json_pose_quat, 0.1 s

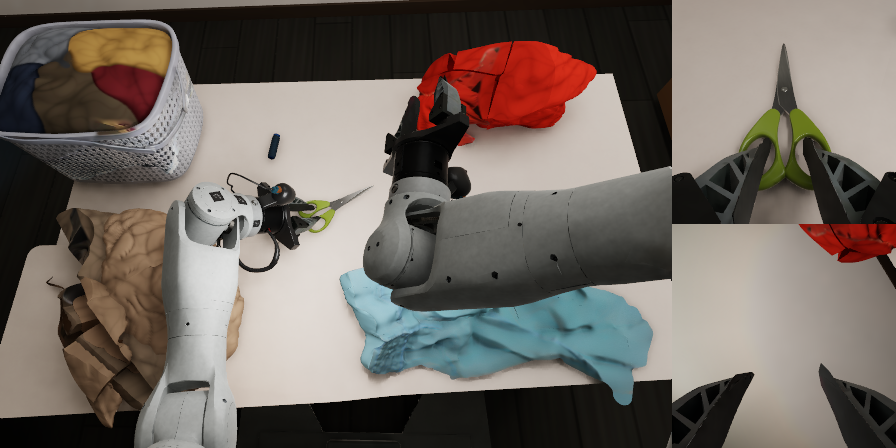R 565 -93 337, 99 -13 -6, 3 57 -82, 59. L 527 102 19, 35 -61 -71, -87 -50 0, 31. Camera 153 0 845, 39 6 -92, 2 -100 -6
{"right": {"position": [0.565, -0.093, 0.337], "rotation": [0.584, -0.297, 0.665, -0.360], "gripper": 0.059}, "left": {"position": [0.527, 0.102, 0.019], "rotation": [0.189, 0.801, -0.465, 0.327], "gripper": 0.031}}

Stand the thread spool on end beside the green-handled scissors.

{"right": {"position": [0.566, -0.093, 0.337], "rotation": [0.584, -0.296, 0.664, -0.360], "gripper": 0.060}, "left": {"position": [0.522, 0.109, 0.031]}}
